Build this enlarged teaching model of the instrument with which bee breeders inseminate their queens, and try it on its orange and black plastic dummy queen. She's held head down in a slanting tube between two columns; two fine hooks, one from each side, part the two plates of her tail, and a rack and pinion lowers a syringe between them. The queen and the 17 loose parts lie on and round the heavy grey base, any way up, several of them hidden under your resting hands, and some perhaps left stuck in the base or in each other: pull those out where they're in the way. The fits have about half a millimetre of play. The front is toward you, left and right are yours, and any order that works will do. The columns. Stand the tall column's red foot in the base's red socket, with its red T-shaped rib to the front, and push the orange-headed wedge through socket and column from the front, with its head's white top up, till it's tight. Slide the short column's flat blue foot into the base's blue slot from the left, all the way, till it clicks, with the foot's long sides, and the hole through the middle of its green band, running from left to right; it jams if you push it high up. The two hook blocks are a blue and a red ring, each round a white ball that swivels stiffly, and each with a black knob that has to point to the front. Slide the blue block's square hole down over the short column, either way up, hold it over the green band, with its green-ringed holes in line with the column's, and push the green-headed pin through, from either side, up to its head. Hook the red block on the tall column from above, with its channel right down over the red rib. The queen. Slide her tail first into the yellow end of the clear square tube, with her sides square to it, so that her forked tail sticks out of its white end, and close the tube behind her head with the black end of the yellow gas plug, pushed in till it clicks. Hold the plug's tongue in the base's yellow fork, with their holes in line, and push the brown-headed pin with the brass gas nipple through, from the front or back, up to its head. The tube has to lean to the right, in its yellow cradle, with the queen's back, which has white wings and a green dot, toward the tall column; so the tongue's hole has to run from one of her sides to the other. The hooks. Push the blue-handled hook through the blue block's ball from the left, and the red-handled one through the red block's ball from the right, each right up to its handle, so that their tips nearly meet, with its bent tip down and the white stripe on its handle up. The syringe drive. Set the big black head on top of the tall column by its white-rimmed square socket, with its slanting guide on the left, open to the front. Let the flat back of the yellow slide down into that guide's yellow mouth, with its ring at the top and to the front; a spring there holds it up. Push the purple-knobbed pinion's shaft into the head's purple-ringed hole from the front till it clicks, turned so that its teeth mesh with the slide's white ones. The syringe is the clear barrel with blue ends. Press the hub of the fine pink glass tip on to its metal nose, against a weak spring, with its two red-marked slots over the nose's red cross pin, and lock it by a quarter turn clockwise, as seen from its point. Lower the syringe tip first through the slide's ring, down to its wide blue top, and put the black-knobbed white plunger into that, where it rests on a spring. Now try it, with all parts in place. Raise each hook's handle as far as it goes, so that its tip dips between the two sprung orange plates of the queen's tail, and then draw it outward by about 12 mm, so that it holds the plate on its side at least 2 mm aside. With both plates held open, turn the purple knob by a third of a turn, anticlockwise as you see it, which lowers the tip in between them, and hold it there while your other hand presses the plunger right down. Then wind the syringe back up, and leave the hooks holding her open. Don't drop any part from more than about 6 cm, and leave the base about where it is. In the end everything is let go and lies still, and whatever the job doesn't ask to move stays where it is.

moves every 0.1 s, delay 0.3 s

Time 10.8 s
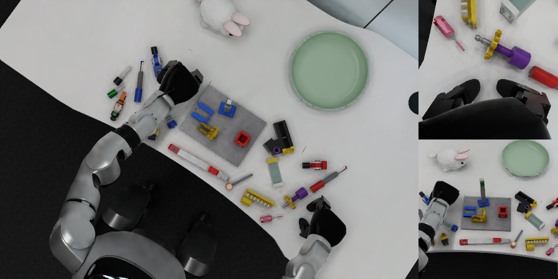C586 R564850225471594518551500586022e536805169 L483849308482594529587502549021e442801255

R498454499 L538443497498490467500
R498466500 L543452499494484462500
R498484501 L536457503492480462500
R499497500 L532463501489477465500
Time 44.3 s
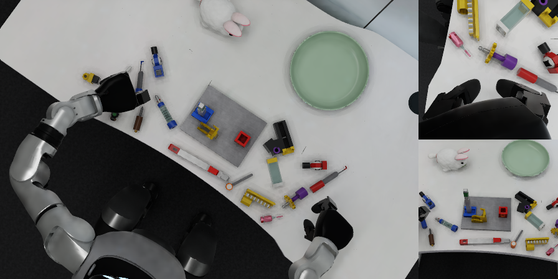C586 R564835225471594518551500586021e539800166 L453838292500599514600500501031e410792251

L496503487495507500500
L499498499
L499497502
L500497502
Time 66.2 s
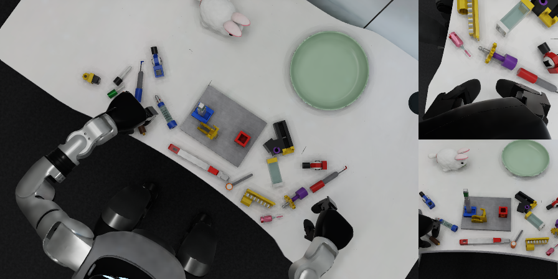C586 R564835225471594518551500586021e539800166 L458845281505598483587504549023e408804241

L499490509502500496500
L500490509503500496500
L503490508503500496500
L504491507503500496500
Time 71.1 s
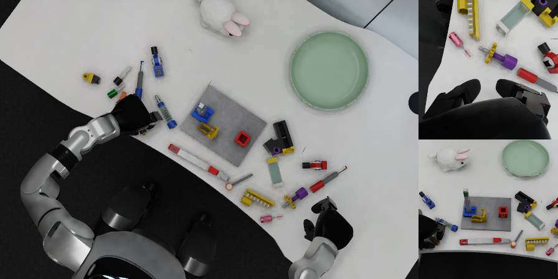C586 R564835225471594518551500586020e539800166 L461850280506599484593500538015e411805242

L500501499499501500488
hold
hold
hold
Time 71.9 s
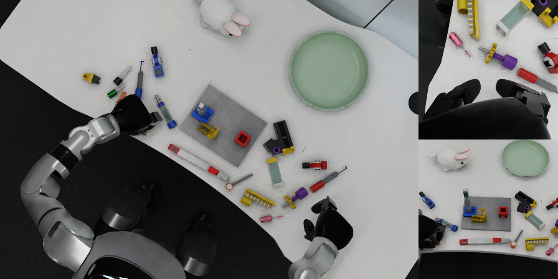C586 R564835225471594518551500586020e539800166 L461850280507599484593500537015e411805242

L506482509503483498490
L505487509503486498490
L502491508503492499490
L500494506503497500490
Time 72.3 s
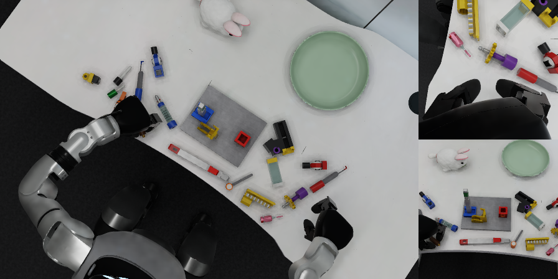C586 R564835225471594518551500586020e539800166 L461847278507598482590502543015e410805241

L500495505
L500495504
L500496504
L500496504
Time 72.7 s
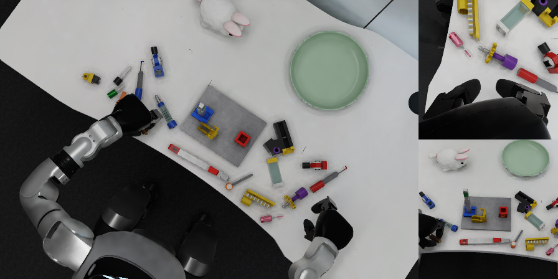C586 R564835225471594518551500586020e539800166 L462846279508598483587501549015e410806240

L500498503
L500498502
hold
hold
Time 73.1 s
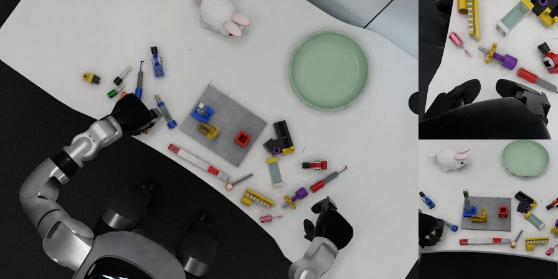C586 R564835225471594518551500586020e539800166 L462845280508598485587500550015e410806240

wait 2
L500504501500502499490
L500507501501503498490
L499508500
L499509498
L499509498
L500508498
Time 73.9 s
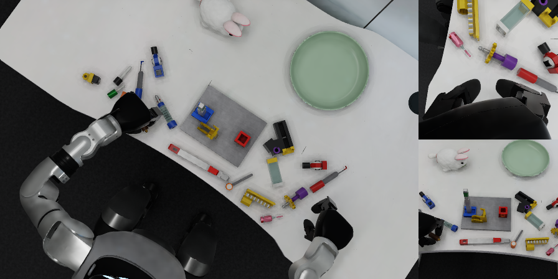C586 R564835225471594518551500586020e539800166 L462846281510599487588498548015e410806240

L500509498
L501510498
L501508498
L501505498
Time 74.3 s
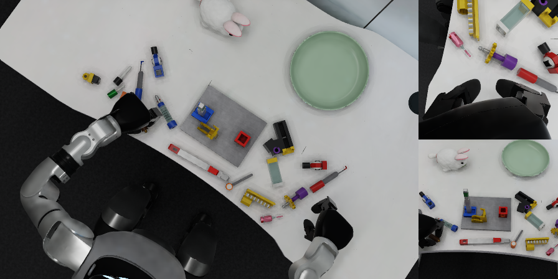C586 R564835225471594518551500586020e539800166 L462848281510599487588497548015e411806240

L500503498
L501503498
L501502498
hold
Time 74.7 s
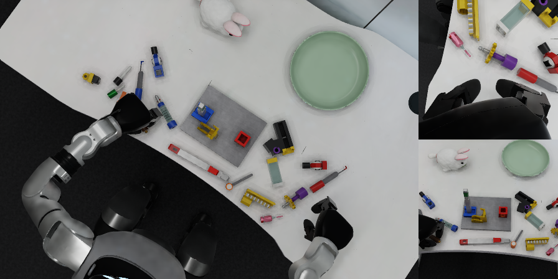C586 R564835225471594518551500586020e539800166 L462850281510599487588498548015e411807240

L500501499499500500518
L500501499499500500518
L500501499499500500515
L499502499499500500510
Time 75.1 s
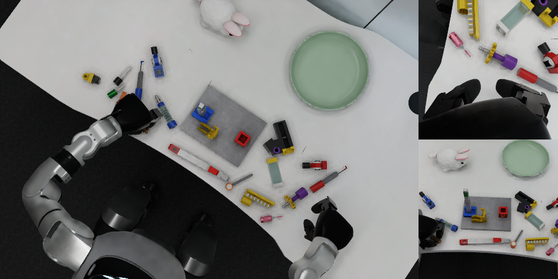C586 R564835225471594518551500586020e539800166 L462850281510599486588498548015e411807240

L498502499499500501508
L498502499499500501507
L498502499499500501506
L498502499499500501506
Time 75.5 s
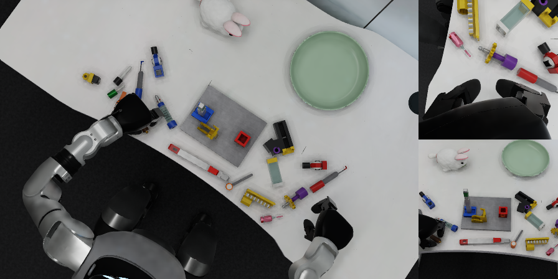C586 R564835225471594518551500586020e539800166 L462850281511599487588497547022e412807240

L498502499499499501506
L498502499500499501506
L498501499500500500506
L498501499500500500506
L499502499499500500506
L498502499499500501506
L498501499500500501506
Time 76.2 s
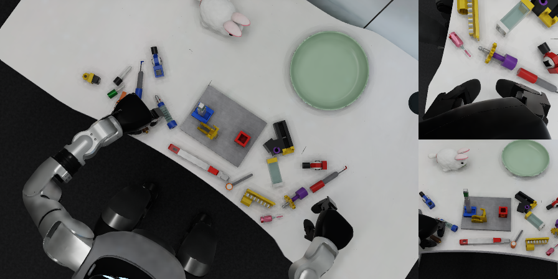C586 R564835225471594518551500586020e539800166 L462850281511598487588497547022e412807240

L499501499500500501506
L499501499500500501506
L499501499499500501506
L499501499500500500506
L499494500500500500506
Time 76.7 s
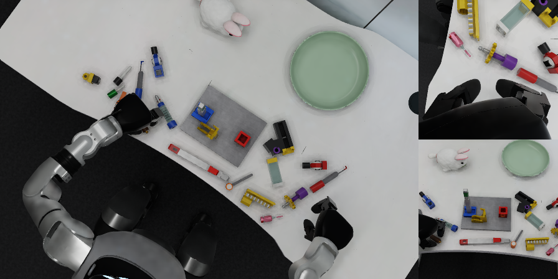C586 R564835225471594518551500586020e539800166 L462850281511598487588496547022e411807240

L499488502500500500506
L499482503500500500506
L501476506502500497505
L500476509503500496505
L498482510503499496505
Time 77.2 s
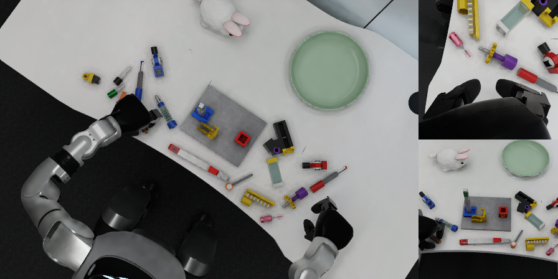C586 R564835225471594518551500586020e539800166 L460849280506598483588503547023e410806240

L498486510503499497505
L499488510503499497500
L498488510502499497500
L498489510502499497500
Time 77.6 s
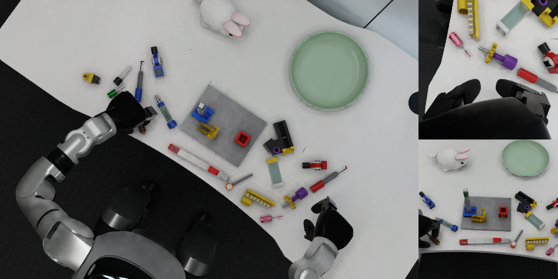C586 R564835225471594518551500586020e539800166 L458845281506598483587503548024e408804241

L498488510503499497500
L500489510503499496500
L502489509504500496500
L504491507504500496500
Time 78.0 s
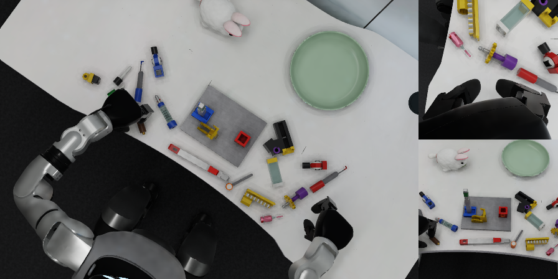C586 R564835225471594518551500586020e539800166 L455845282505598482587504549024e408803241

L505490507504500496500
L505490507504500496500
L506490507504500496500
L505492506503500497500
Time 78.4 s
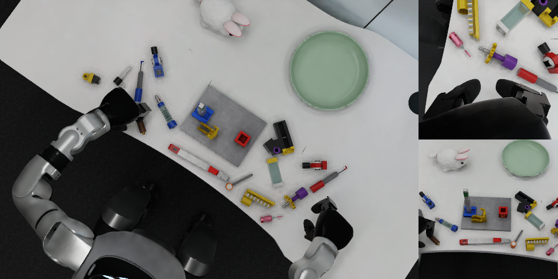C586 R564835225471594518551500586020e539800166 L454845283506598482587504550024e407802241

L504494504
L503496502
L501498501
hold
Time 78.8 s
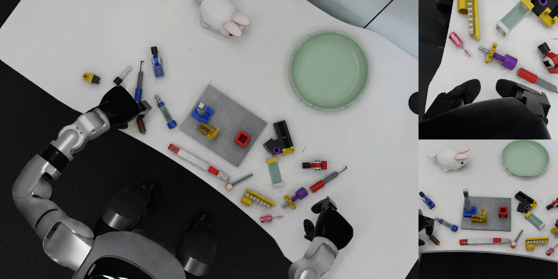C586 R564835225471594518551500586020e539800166 L455843284508598485587501550024e407802241

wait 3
L506484497500506500496
L512468494501512500500
L512480492501513500500
L509501492499509499500
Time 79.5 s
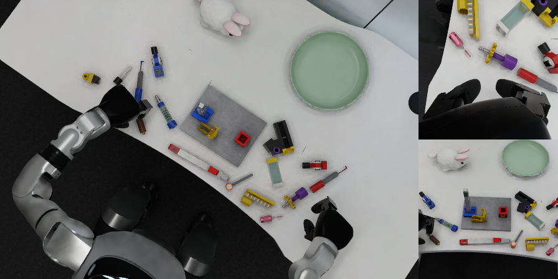C586 R564835225471594518551500586020e539800166 L456841284508599485587500549024e407801242

L504515494498505500500
L502517496499504501500
L501514497500503501500
L501512497500503501500
